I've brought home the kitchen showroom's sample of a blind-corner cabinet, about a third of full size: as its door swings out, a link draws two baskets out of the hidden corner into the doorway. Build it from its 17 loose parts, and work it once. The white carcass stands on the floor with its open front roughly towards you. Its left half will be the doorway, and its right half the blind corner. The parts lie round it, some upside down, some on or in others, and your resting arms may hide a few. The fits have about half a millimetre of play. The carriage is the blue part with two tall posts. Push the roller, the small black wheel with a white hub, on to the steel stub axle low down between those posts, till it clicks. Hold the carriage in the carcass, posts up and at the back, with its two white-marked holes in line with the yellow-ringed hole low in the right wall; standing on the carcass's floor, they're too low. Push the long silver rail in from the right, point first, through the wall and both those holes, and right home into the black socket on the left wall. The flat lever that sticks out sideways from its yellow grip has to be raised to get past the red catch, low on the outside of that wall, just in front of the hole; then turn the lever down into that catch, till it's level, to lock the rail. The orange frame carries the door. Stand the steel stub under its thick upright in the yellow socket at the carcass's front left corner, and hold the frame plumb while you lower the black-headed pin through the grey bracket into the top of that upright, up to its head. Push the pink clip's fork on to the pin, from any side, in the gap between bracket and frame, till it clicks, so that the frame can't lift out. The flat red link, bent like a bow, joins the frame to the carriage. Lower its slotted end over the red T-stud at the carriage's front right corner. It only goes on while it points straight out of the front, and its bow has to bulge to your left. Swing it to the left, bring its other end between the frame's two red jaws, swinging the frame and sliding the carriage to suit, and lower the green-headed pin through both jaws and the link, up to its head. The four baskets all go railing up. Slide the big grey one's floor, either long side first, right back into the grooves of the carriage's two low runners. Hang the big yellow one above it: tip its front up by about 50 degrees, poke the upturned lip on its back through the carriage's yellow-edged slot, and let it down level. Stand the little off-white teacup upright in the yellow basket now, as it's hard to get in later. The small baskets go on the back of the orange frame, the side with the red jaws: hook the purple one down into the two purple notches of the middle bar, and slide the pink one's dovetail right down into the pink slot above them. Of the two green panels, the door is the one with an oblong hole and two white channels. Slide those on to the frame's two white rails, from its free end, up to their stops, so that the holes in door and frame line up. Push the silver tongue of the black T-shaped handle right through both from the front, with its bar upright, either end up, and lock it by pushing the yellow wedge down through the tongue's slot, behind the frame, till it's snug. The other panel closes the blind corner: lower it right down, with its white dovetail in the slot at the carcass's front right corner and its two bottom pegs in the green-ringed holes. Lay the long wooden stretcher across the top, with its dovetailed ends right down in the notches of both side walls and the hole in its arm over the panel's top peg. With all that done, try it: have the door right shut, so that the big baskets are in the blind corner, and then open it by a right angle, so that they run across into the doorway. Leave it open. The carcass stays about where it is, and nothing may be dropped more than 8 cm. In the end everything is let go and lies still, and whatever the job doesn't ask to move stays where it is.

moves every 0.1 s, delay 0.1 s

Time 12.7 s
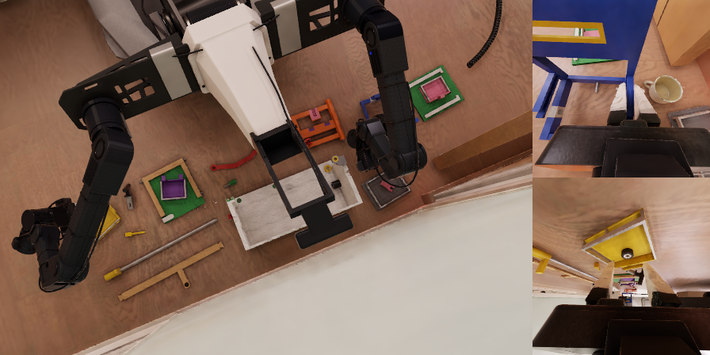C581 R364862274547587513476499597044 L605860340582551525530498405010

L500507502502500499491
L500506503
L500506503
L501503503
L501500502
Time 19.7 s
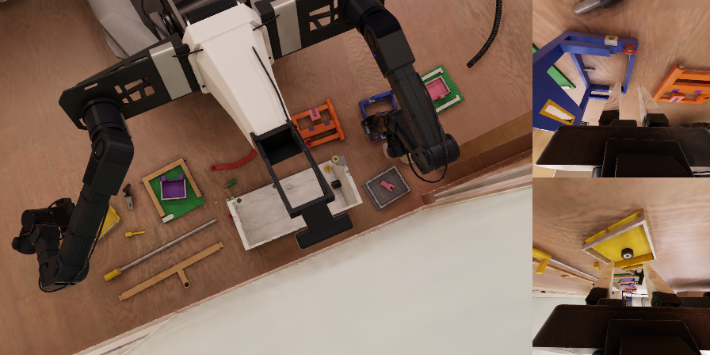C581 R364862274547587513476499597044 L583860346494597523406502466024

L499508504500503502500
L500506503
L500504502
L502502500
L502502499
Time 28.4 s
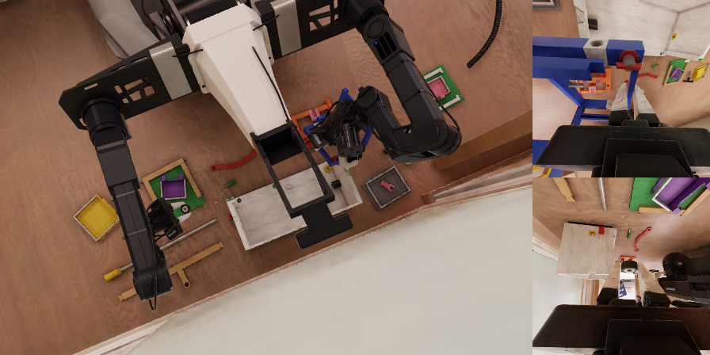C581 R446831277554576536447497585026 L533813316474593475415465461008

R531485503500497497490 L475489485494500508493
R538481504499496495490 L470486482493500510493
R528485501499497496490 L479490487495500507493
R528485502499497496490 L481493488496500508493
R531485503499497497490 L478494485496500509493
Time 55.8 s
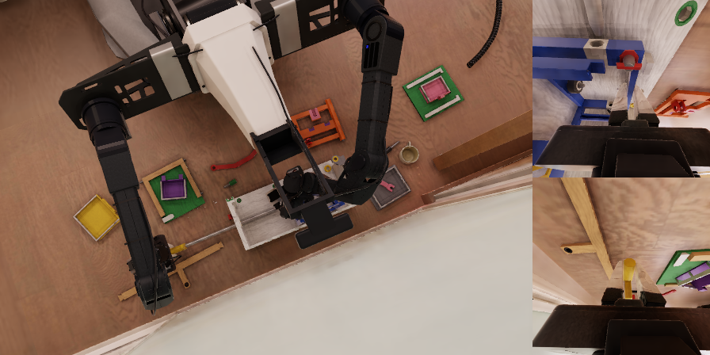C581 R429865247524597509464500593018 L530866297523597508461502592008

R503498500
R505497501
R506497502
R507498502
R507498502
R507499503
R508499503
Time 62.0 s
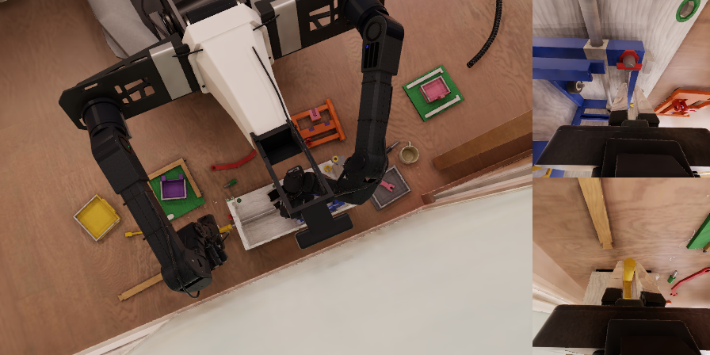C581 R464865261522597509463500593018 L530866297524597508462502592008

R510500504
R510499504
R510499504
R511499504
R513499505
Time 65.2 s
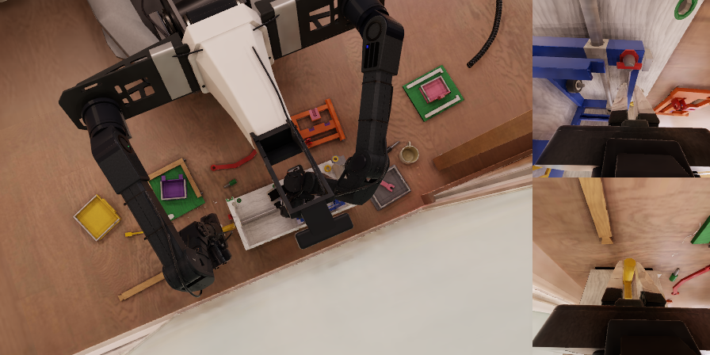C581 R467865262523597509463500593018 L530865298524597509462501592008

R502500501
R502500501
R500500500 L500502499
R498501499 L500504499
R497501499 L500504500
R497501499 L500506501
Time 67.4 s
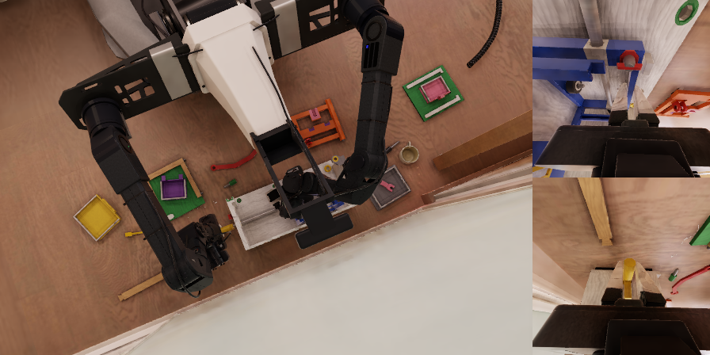C581 R466865262524597510463500593018 L530866297524597508462502592008

R500500500
R500500500500500500490
hold
R502500502
R504501504
R506501505501500498490
R505501505
R507501505
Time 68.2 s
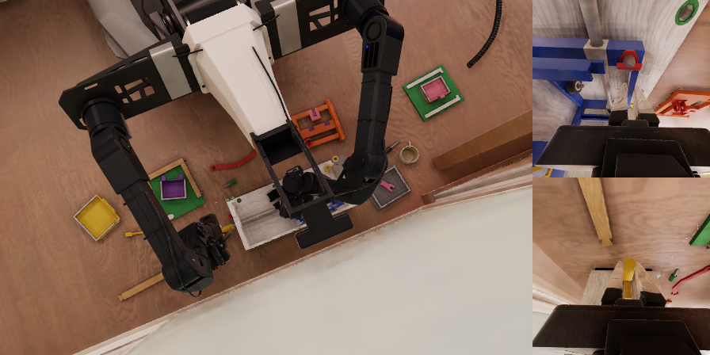C581 R466865262523597509463500593018 L530866297524597508462502592008

R510501506
R512501506
R500500500500500500490
hold
hold
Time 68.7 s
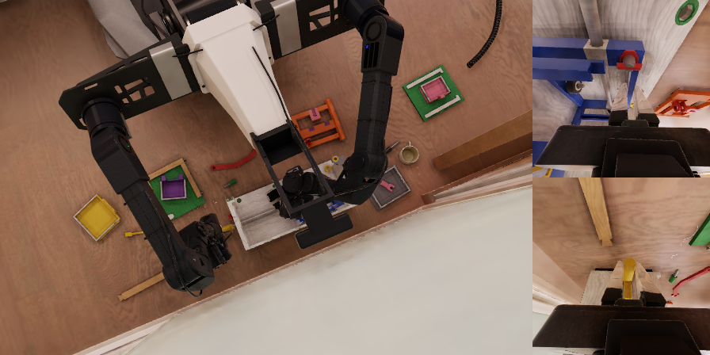C581 R466865262521597508463500593018 L530866297524597508462502592008

R502501502
R502501502
R504501503
R506501504501500499490
R508501504502500498490
R500500500500500500490
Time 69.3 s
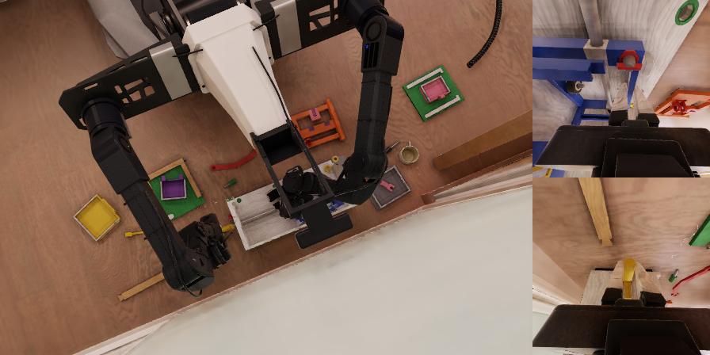C581 R466865262521597509463500593018 L530866297524597508462502592008

hold
hold
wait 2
R498500499 L500500501
R496500498501500498490 L500498501
R495501498 L500497501
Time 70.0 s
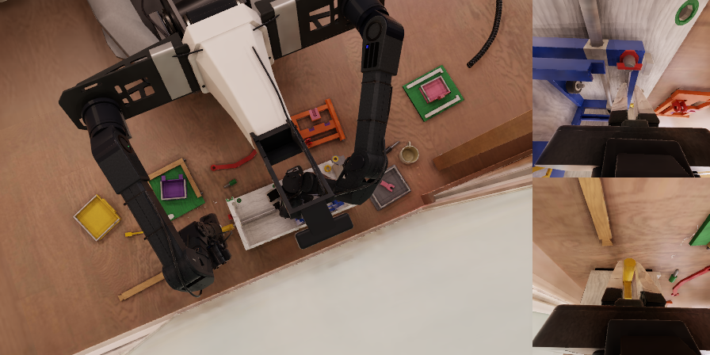C581 R466865262522597509463500593018 L530866297524597508462502592008

R496501500 L500495501
R497500500 L500494501
R497500500 L500494501
R497500500 L501495500
R497501500 L501496500
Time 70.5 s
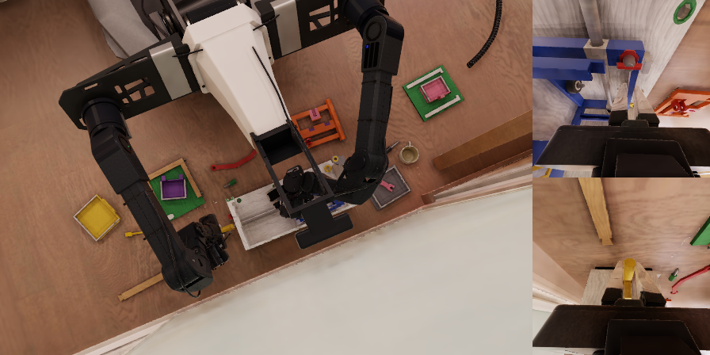C581 R466865262525596510463500593018 L530866297524597508462502592008

R497501500 L501496500
R497501500 L501496500
R497500500 L501496500
L501497500
L502498500
L502499499
L501499499
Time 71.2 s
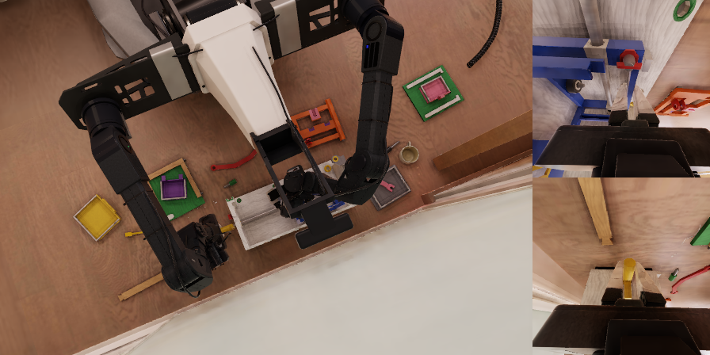C581 R466865262525596510463500593018 L530865297523597509462501592008

hold
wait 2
R502501501
R505501502
R506500502
R509499504
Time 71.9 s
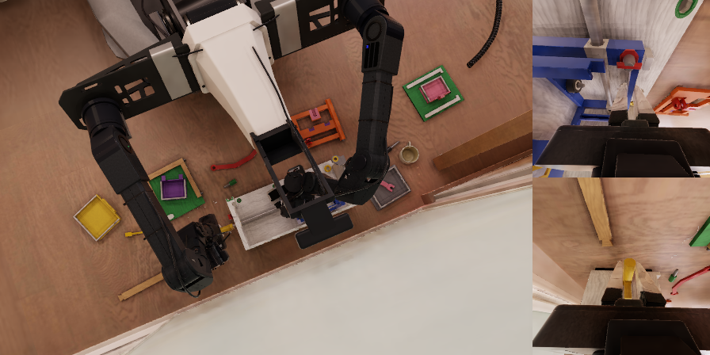C581 R466865262524597509463500593018 L531865298524597509462501592008

R511500504
R511500504
R513500505
R500500500500500500490
R500500500
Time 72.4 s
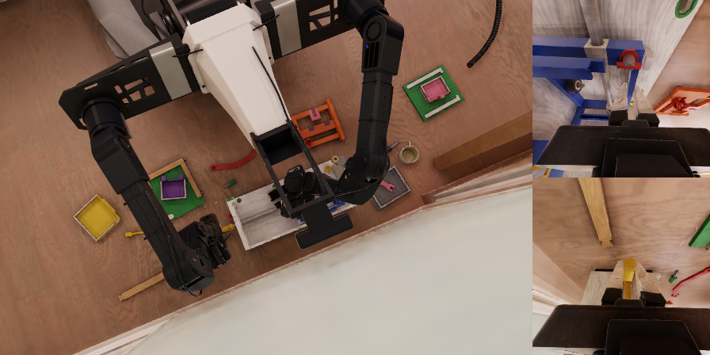C581 R465865262521598508463500593018 L531865298524597509462501592008

R502500501
R504499501
R507498501501500497490
R510497501501500496490
R512497501501500495490
R512498503501500496490
R512498504501500497490
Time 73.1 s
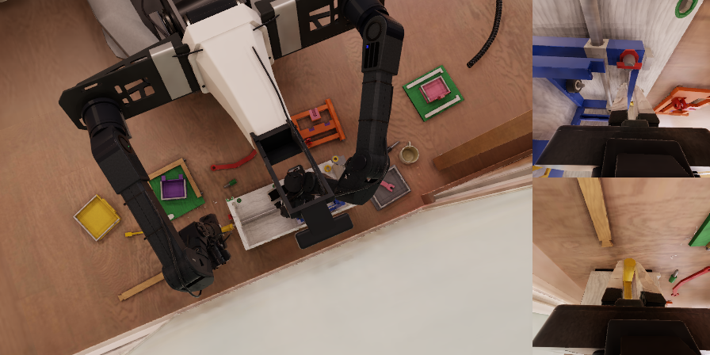C581 R465865262521597509464500593018 L531865298524597509462501592008

R512498505501500497490
R515498506501500497490
R518498507501500497490
R518498507502499496490
R500500500500500500490 L498499500
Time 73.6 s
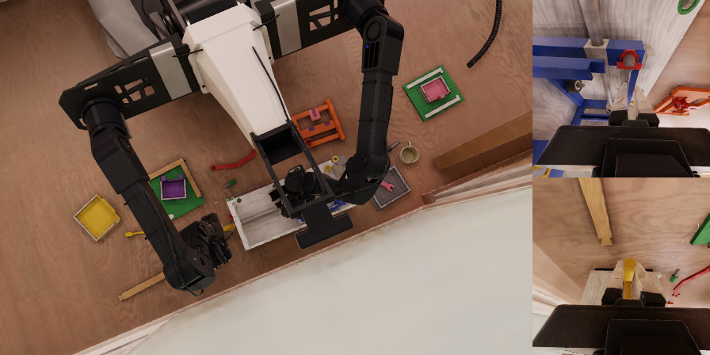C581 R467865262520598508464500593018 L531865298524597509462501592008

R500500500 L497499499
R502500500 L497499499
R505499501 L497499499
R505499501 L498499500
R504499500501499497490 L497500502
R503498499501499496490 L495502503
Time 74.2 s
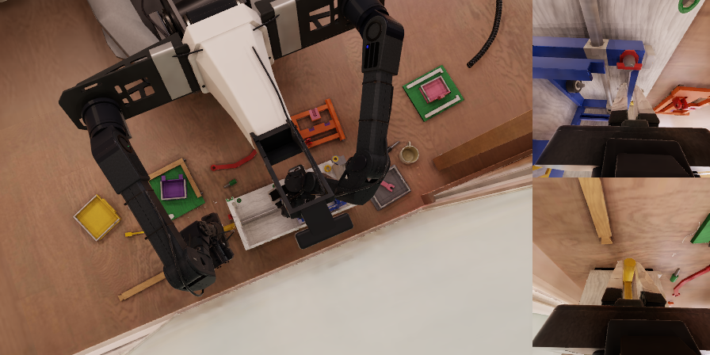C581 R467865262520598508464500593018 L531865298524597509462501592008

R502498498501499496490 L495503504
R501497498501500496490 L497503505
R500497497501500496490 L499503505
R501497498500500497490 L500503505
R501498498 L500503505
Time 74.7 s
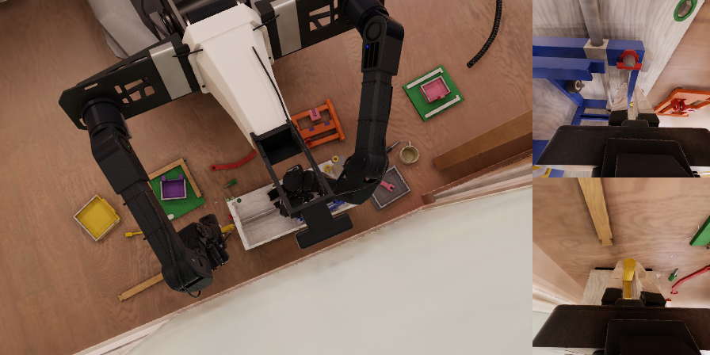C581 R466865262524597510463500593018 L530865298525597508461503592008

R502498498 L500502505
R502498498 L500502504
R502498498 L501502504
R502498498 L501502503
R502498498 L501501502
R502498498 L501501502
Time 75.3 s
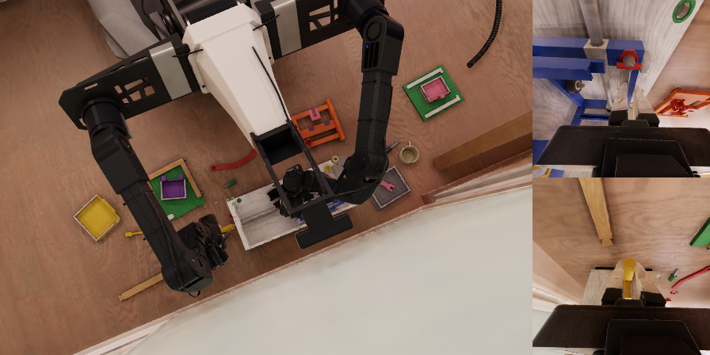C581 R466865262525596510463500593018 L530866298524597508461502592008

R502498498 L501501502
R502498498 L501501502
R504498499
R507498501
R508499502
R509499502
R510499503
R511500504501500499490
R513500506
R500500500500500500490
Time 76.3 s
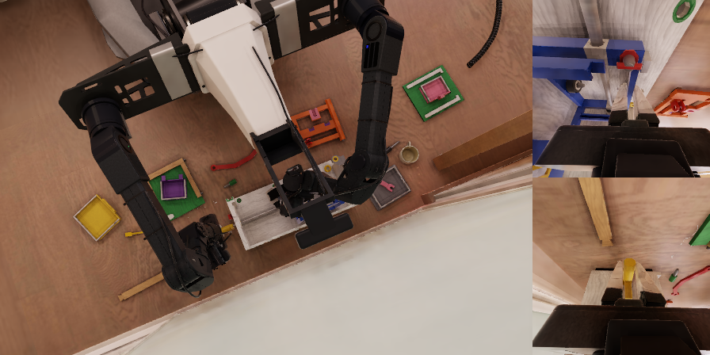C581 R466865262522597509464500593018 L530866298524597508461502592008

R500500500
hold
R504500501
R504500500 L501500498
R504501500500499497490 L502500496
R503501499500499497490 L502500495
R502502499 L501500495
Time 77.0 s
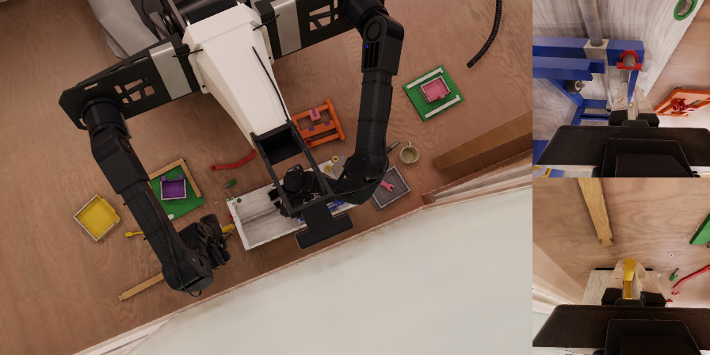C581 R466865262523597510464499593018 L530866298524597509462501592008

L501500495
R502501500 L501500495
R502501500 L501500495
L500500495
L500500496
L500500497
L500500497
L500499497
L500499498
L501500498
L501500498
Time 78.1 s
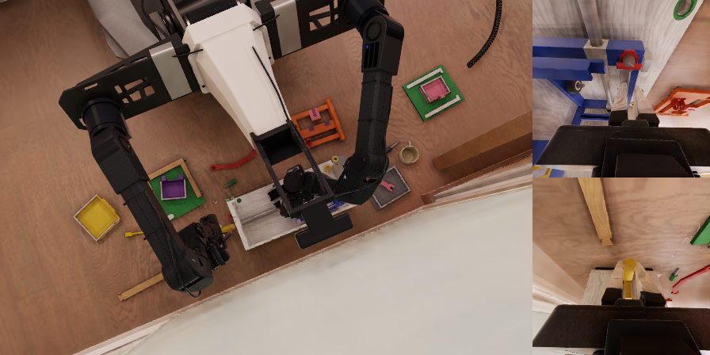C581 R466865262524597510464500593018 L530866298524597509462501592008

L500500498
L500499498
hold
R502501501
R505501502
R506501501
R507500502
R500500500
R500500500500500500490
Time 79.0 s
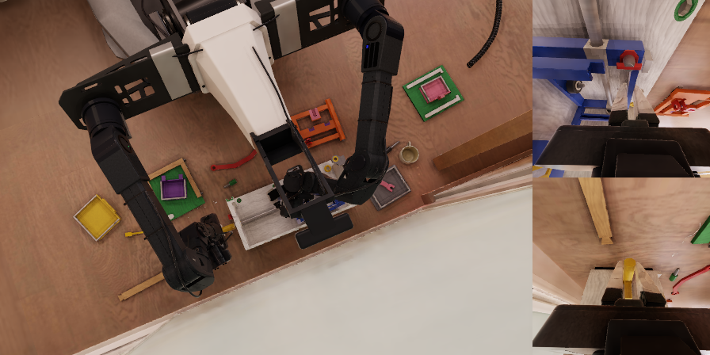C581 R467865262523597509463500593018 L530866298524597509462501592008

hold
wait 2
R497500500 L500500501
R494499500 L499501502
R493499500
R495498501
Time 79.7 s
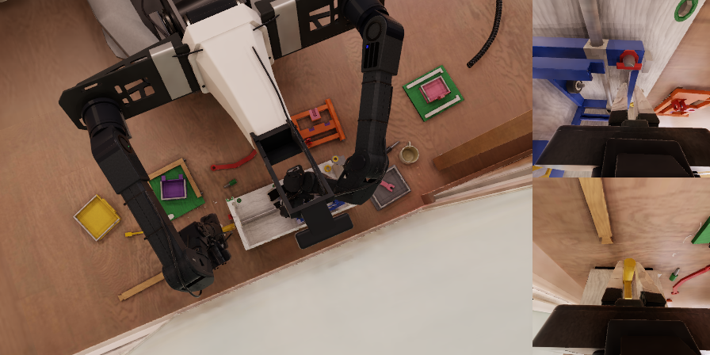C581 R467865262524597509463500593018 L530866298524597508462501592008

R495499501
R495499501
R495499501
R495499501
R495499501
R496499501
R497499500
R498499501
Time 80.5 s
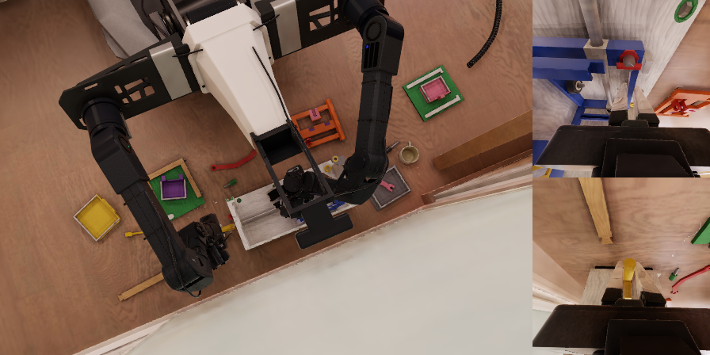C581 R466865262525596510463500593018 L530866297524597508462502592008

R498499501
R500499502
R503499504
R504499504
R506499505
R507500505
R507501505
R509501505
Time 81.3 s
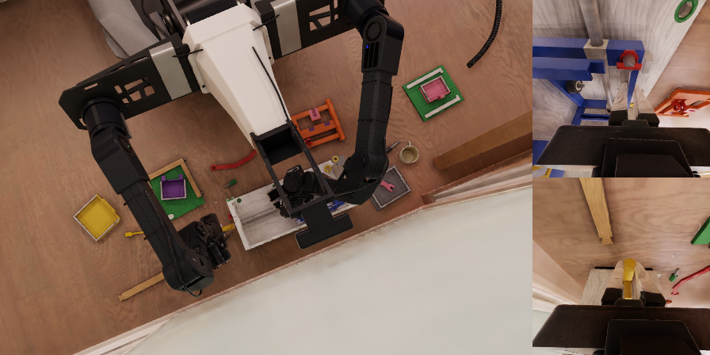C581 R466865262523597509463501593018 L530866297524597508462502592008

R511500507
R511501507
R512501508
R514500509
R514500509
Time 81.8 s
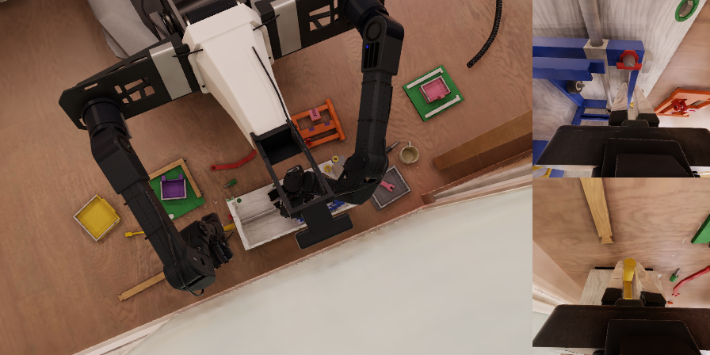C581 R467865262520598508463500593018 L530866297524597508462502592008

R513500509503501498490
R513500509503501497490
R512500508502500497490
R509501507502500497490
R509501507502500497490
